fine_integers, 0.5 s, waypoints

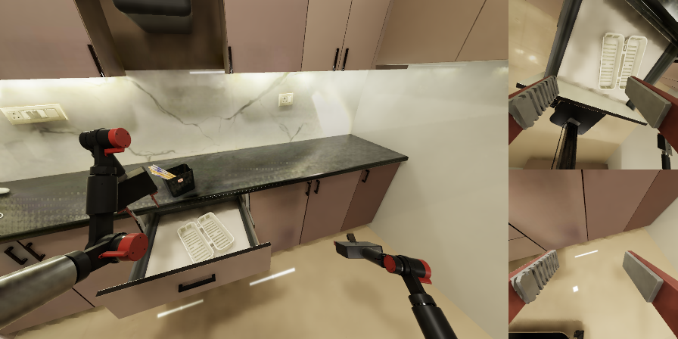R 605 -403 -131, 73 0 -69, 0 -100 1, 70. L 549 425 140, 13 -7 -99, 69 -71 14, 70. Base. Camera 100 1 579, 86 3 -51, 2 -100 -2
60480,-40342,-13107,28803,67,12415,7000,54943,42501,14018,28035,11362,1375,7000,0,0,0

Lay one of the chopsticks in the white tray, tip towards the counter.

60453,-40286,-13179,28804,3,12439,7000,54941,42506,14017,28051,11372,1400,7000,2426,-163,-385
